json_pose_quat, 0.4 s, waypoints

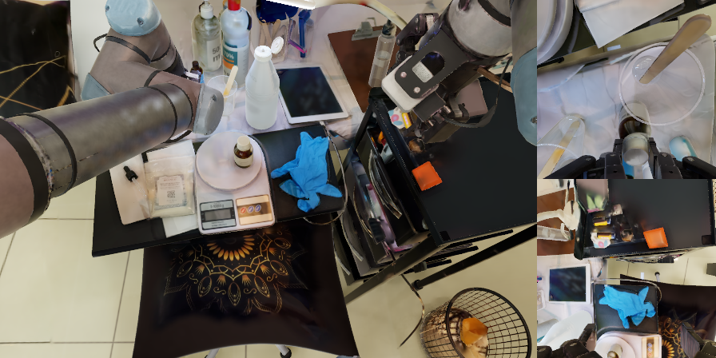R 401 -237 360, 25 5 -97, -97 -7 -25, 87. L 703 129 92, 36 -7 -93, 21 98 1, 29. Camera 73 -1 752, 49 -8 -87, -9 -100 4
{"right": {"position": [0.401, -0.237, 0.360], "rotation": [0.104, -0.726, 0.675, -0.076], "gripper": 0.087}, "left": {"position": [0.703, 0.129, 0.092], "rotation": [0.186, 0.104, 0.977, -0.016], "gripper": 0.029}}

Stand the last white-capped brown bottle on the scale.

{"right": {"position": [0.400, -0.238, 0.361], "rotation": [0.103, -0.725, 0.677, -0.075], "gripper": 0.088}, "left": {"position": [0.682, 0.112, 0.196], "rotation": [0.191, 0.104, 0.976, -0.019], "gripper": 0.020}}
